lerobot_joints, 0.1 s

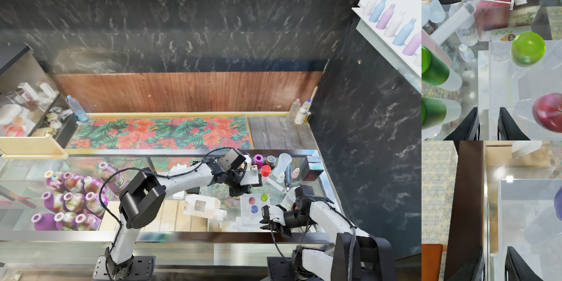R joints -7 69 25 -52 -49 -98, 137 -198 49, 2 76 -65, 100 -3 0, 18. L joints -53 121 91 -25 24 32, 267 -152 83, 0 -66 -75, -100 3 -2, 18. Camera -106 -11 859, 63 2 -78, 1 -100 -1
{"right_j1.pos": -6.5, "right_j2.pos": 69.4, "right_j3.pos": 24.8, "right_j4.pos": -51.7, "right_j5.pos": -49.0, "right_j6.pos": -97.9, "right_grip.pos": 18, "left_j1.pos": -52.6, "left_j2.pos": 121.1, "left_j3.pos": 91.4, "left_j4.pos": -25.5, "left_j5.pos": 23.7, "left_j6.pos": 32.1, "left_grip.pos": 18}

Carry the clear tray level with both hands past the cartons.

{"right_j1.pos": -5.8, "right_j2.pos": 71.9, "right_j3.pos": 23.8, "right_j4.pos": -47.2, "right_j5.pos": -49.5, "right_j6.pos": -96.8, "right_grip.pos": 18, "left_j1.pos": -52.8, "left_j2.pos": 125.7, "left_j3.pos": 90.3, "left_j4.pos": -21.8, "left_j5.pos": 23.3, "left_j6.pos": 31.3, "left_grip.pos": 17}
